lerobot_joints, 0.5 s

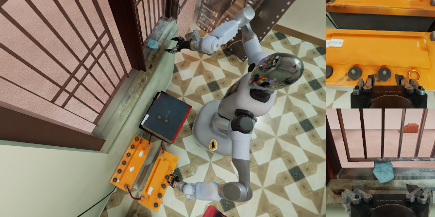R joints 53 47 -59 112 138 -16 78, 616 -110 972, 89 0 -46, 0 -100 0, 95. L joints 142 -18 -60 -76 -76 3 20, 212 689 409, 50 3 -87, 7 -100 0, 47. Camera 323 569 1846, 13 -28 -95, -90 -44 0
{"right_j1.pos": 53.1, "right_j2.pos": 47.2, "right_j3.pos": -58.8, "right_j4.pos": 112.2, "right_j5.pos": 137.9, "right_j6.pos": -15.8, "right_j7.pos": 77.6, "right_grip.pos": 92, "left_j1.pos": 141.6, "left_j2.pos": -18.3, "left_j3.pos": -60.2, "left_j4.pos": -76.2, "left_j5.pos": -76.3, "left_j6.pos": 2.8, "left_j7.pos": 20.0, "left_grip.pos": 46}

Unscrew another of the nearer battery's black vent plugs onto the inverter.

{"right_j1.pos": 53.1, "right_j2.pos": 47.2, "right_j3.pos": -58.8, "right_j4.pos": 112.2, "right_j5.pos": 137.9, "right_j6.pos": -15.8, "right_j7.pos": 77.6, "right_grip.pos": 92, "left_j1.pos": 136.1, "left_j2.pos": -14.7, "left_j3.pos": -51.3, "left_j4.pos": -73.3, "left_j5.pos": -79.7, "left_j6.pos": 0.2, "left_j7.pos": 19.3, "left_grip.pos": 45}
